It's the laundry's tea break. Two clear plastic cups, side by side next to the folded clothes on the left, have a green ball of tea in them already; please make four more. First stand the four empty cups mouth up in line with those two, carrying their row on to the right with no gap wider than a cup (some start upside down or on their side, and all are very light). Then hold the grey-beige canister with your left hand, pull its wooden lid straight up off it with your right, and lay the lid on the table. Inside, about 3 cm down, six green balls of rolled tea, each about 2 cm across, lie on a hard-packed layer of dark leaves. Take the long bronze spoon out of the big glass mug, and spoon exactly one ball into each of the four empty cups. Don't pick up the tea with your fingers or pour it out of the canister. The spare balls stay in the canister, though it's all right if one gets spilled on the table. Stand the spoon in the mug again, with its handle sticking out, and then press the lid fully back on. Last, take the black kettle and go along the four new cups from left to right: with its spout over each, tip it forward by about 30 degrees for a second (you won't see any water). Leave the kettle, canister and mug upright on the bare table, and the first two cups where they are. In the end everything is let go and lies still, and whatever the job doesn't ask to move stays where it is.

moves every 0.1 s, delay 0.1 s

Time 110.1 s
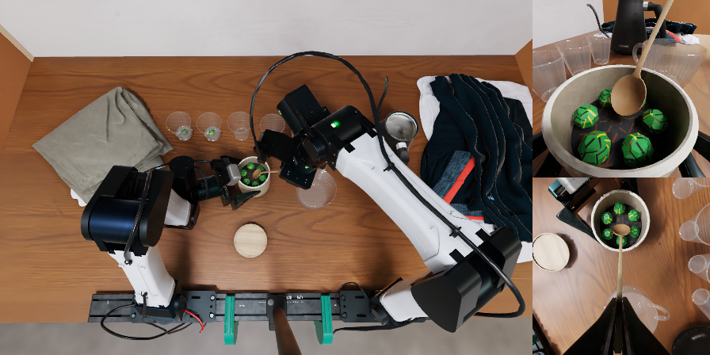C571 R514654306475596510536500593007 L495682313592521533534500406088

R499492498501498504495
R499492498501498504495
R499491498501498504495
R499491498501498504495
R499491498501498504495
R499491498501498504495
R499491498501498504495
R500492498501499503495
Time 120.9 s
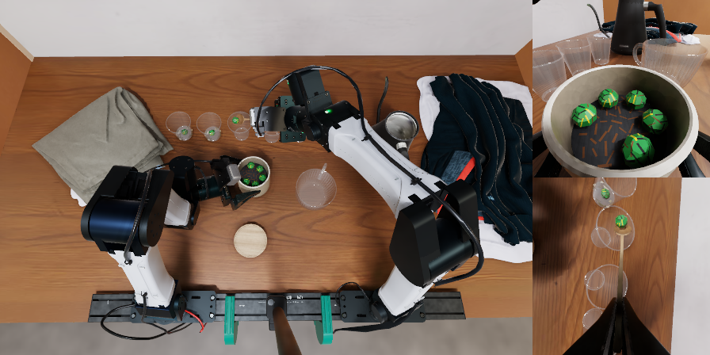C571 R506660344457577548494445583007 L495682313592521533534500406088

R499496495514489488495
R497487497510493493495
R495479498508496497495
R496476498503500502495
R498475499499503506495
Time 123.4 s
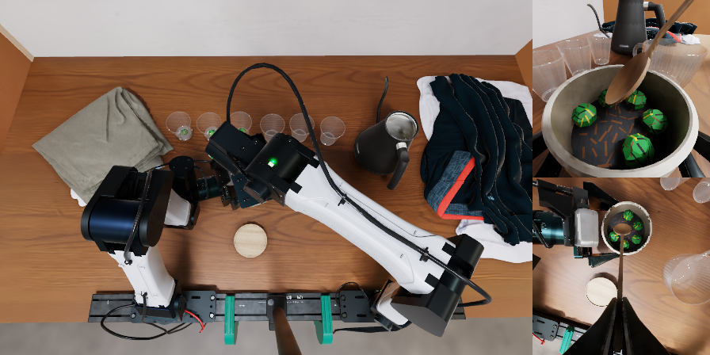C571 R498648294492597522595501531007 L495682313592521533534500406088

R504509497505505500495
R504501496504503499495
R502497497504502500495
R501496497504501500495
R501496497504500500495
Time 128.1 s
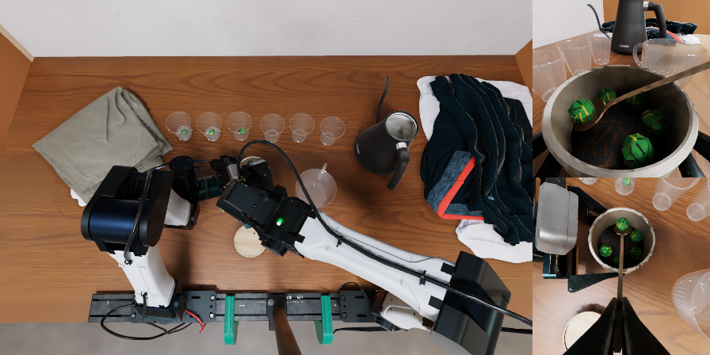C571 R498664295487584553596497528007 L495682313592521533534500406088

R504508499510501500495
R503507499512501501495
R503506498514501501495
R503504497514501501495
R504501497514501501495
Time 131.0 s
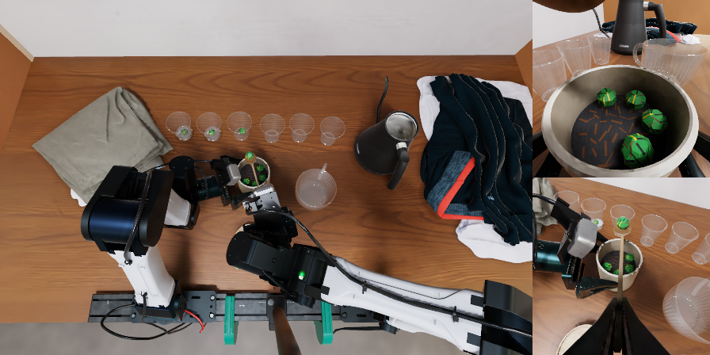C571 R500657290481557580596494528007 L495682313592521533534500406088

hold
hold
R507510516498501498495
R515520531496502496495
R515517544496502497495
R511517546496500496495
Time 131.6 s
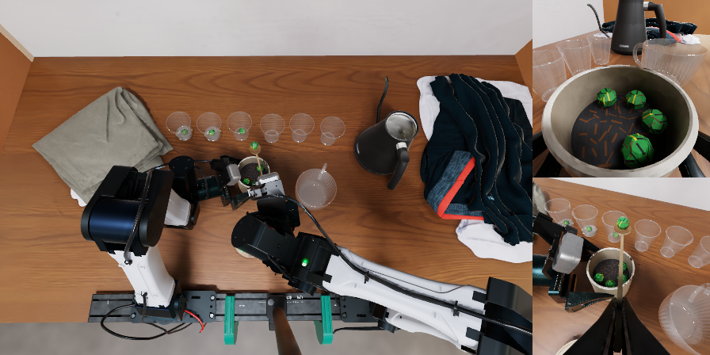C571 R502656298483556581597496523007 L495682313592521533534500406088

R511519543495499496495 L501491502504500500490
R510517542495498497495 L501481504507500500490
R508514537496498498495 L501474505505499498490
R506513533496498498495 L501468506502498496490
R503512523496497498495 L501464507495497491490
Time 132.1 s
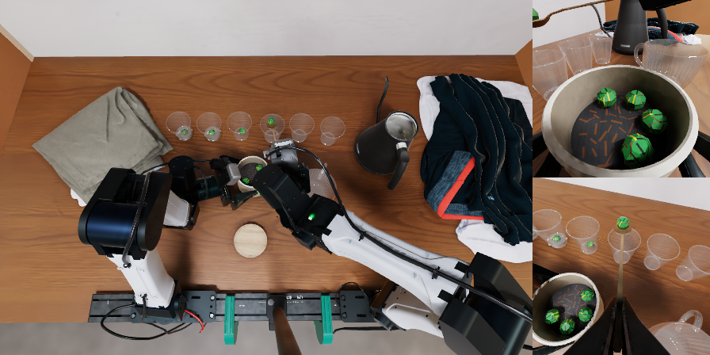C571 R510661316490560580598494517007 L494680314591522535536499407088

R501510517497498499495 L502463506487496488490
R497508509498497500495 L502466505478495485490
R494507505 L502467504473495483490
R494506503 L502470504471495483490
R495506502 L502472503471495483490
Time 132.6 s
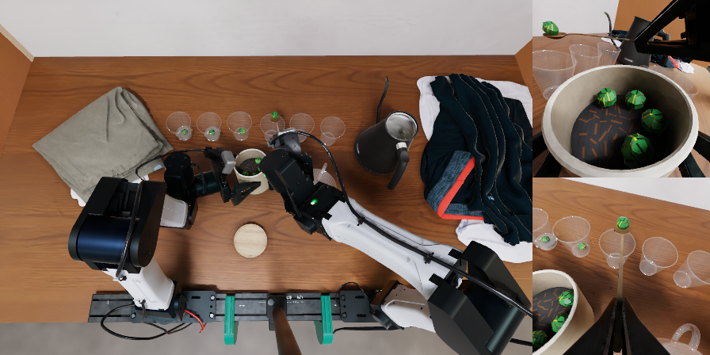C571 R512662321490562578598493518007 L494674315591518537541470414088

R495506503 L502475503480497487490
R495505503 L501478502487498490490
R496505503 L501479502496500494490
R496505503 L502480502501501496490
R496506502 L502485502509502500490
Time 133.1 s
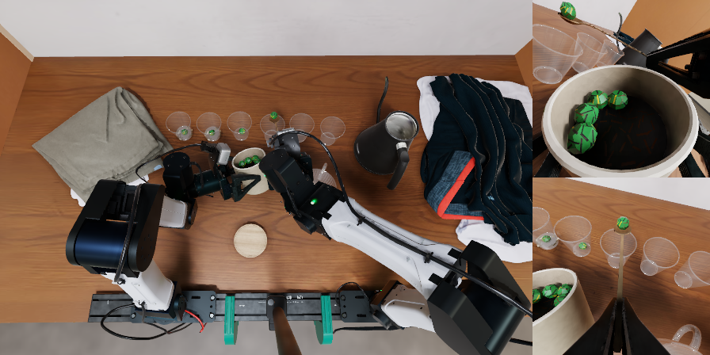C571 R512662321489562578598493519007 L494672315591517537540443428088

R496506502 L502491501515504503490
R496506502 L501496501523505507490
R496506502 L501500501529506510490
R496506502 L501505500532508512490
R497505501 L501508500534508513490
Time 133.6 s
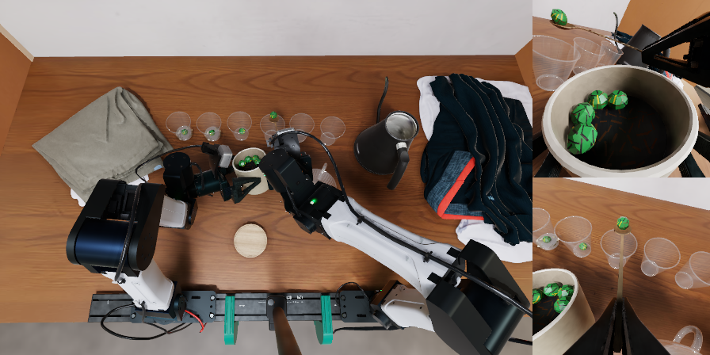C571 R511662322489562578598493519007 L494673315591518537541457419088

R498503501 L501508499534508513490
L501507500534509512490
L501506500529508510490
L502506500524507508490
L502503500517505505490
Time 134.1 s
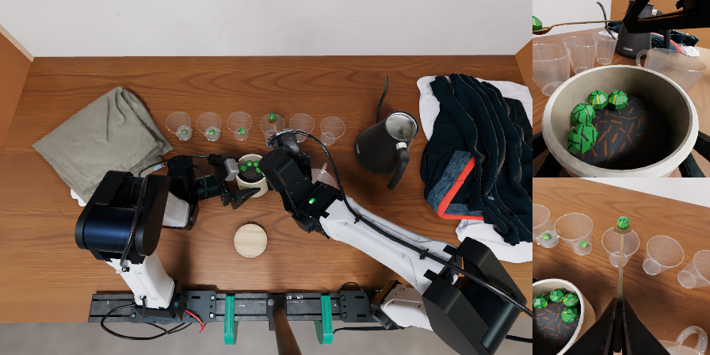C571 R511664322489562577598493520007 L494680314591522535538489408088

L502501501511504502490
L501501501506503501490
L501502500503502500490
hold
hold
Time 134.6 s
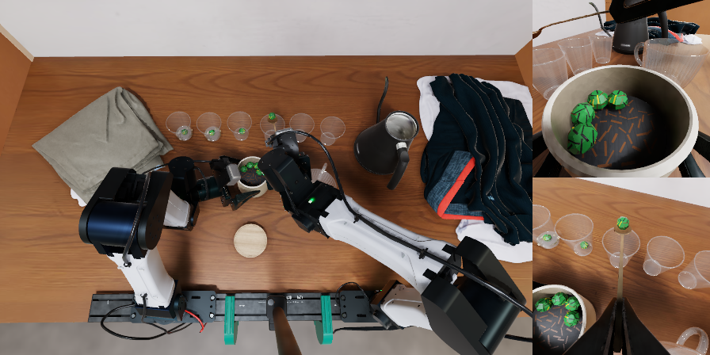C571 R511664322488562577598493520007 L494681313591522535536499407088

hold
hold
hold
hold
hold
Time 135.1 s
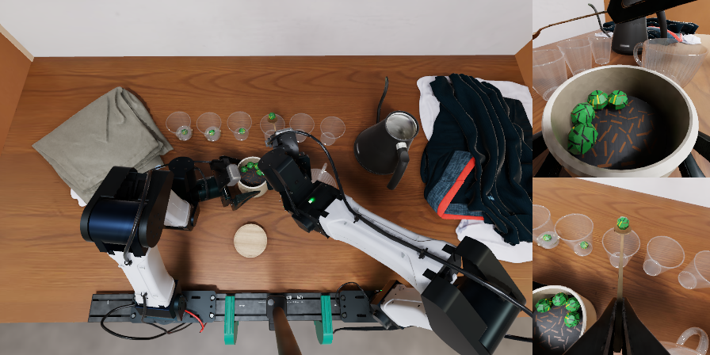C571 R511664322488562577598493520007 L494682313592521534535500406088

hold
hold
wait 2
R500500500497501499495
R501501500493502499495
R501499502486501497495
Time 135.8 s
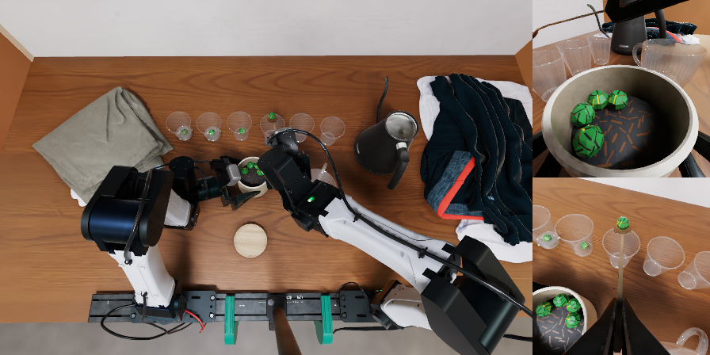C571 R511663322489564576598493520007 L494682313592521533534500406088

R500499504480501497495
R497496506482498492495
R495496505484494488495
R494498502488490482495
R495498502491488478495
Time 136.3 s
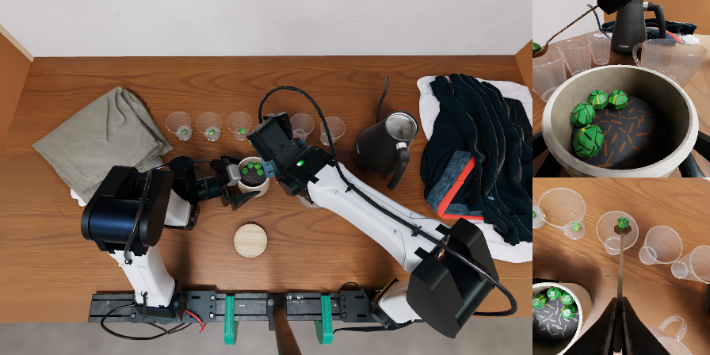C571 R511662324499581559596483524007 L494682313592521533534500406088

R498498501495486475495
R501498500499483472495
R502497499501481469495
R502497497501480467495
R503496499502480467495
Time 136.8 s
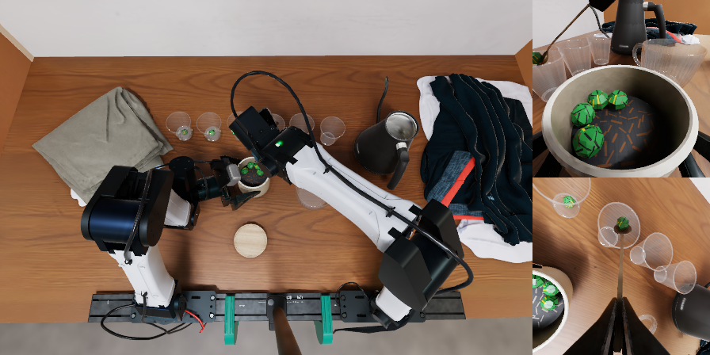C571 R511661326514583554581458542007 L494682313592521533534500406088

R504496499502481468495
R504495499502485472495
R503495498501488477495
R502495497501492485495
R502494496501495490495
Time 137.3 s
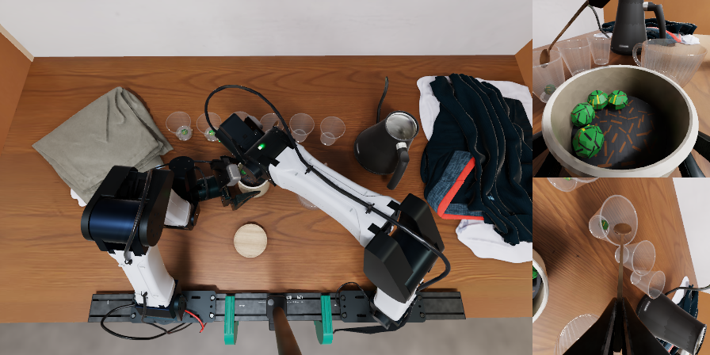C571 R511661327528576559555437555007 L494682313592521533534500406088

R500487494502498498495
R498479492503500504495
R500474493503506511495
R503469494503510517495
R501465492503513524495
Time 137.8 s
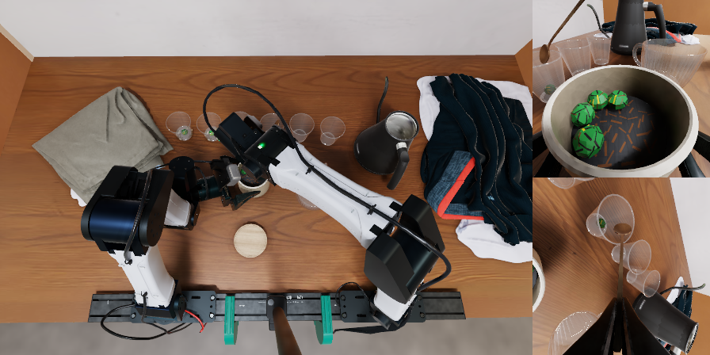C571 R511658327527576559555437555007 L494682313592521533534500406088

R501465489501514528495
R501468473491502524495
R498471458482489519495
R495473446475478515495
R492475443473472514495
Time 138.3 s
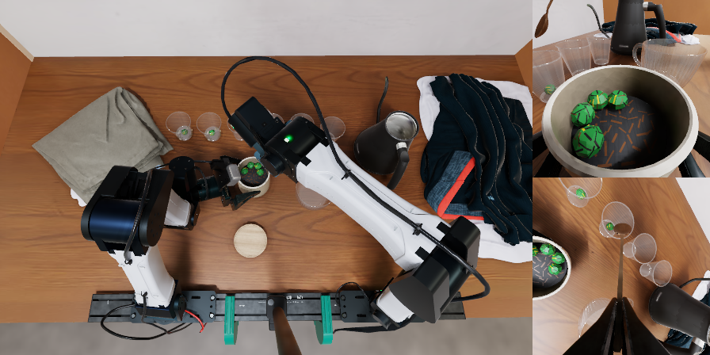C571 R513648319510586549571459557007 L494682313592521533534500406088

R491487447474472513495
R492498450476474512495
R492509462484480511495
R494517472490485510495
R498521480494491508495
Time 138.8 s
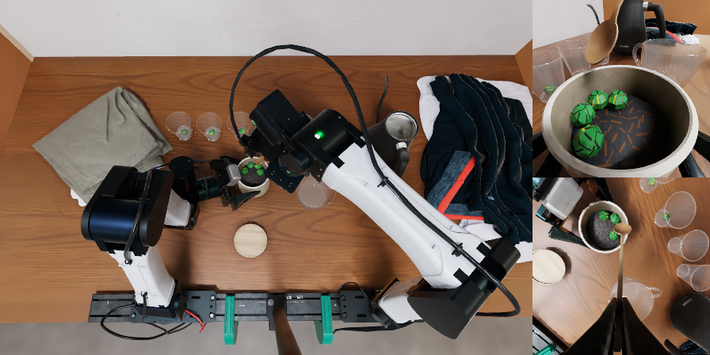C571 R511645304488596524555486583007 L494682313592521533534500406088

R502522484496494505495
R503514486497497503495
R504507487497498501495
R504502489
R504501489
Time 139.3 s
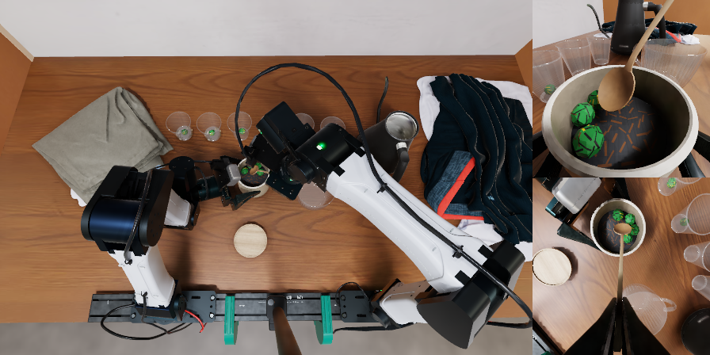C571 R510651302481596521551491586007 L494682313592521533534500406088

R504501490
R504501490
R504501490
R504501490
R504501490
R503500492
R502501494
R501502496
